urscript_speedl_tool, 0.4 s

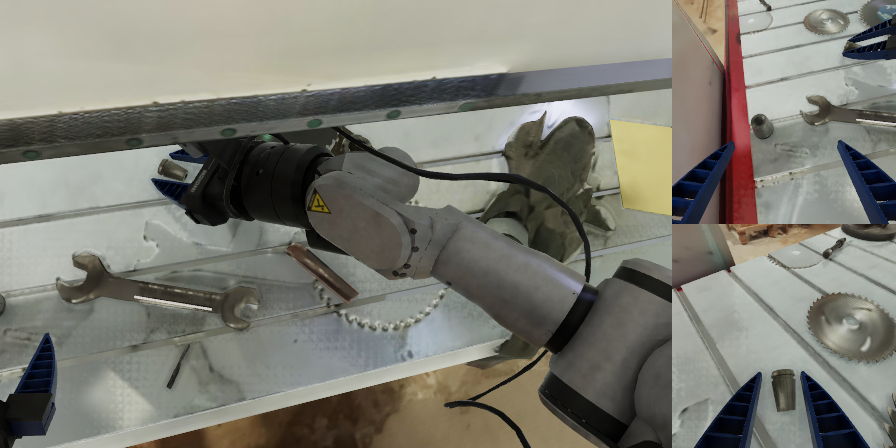R -113 590 304, -76 56 33, 41 0 91, 38. L -244 517 67, -4 60 80, 100 2 3, 102. Camera 603, 16 91 38, 99 -17 0

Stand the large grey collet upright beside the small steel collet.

speedl(in_tool([0.042, -0.002, -0.091, 0.00, 0.00, 0.00]), a=5) # right
rq_move(161) # right
speedl(in_tool([0.000, 0.000, 0.000, 0.00, 0.00, 0.00]), a=5) # left
rq_move(0) # left
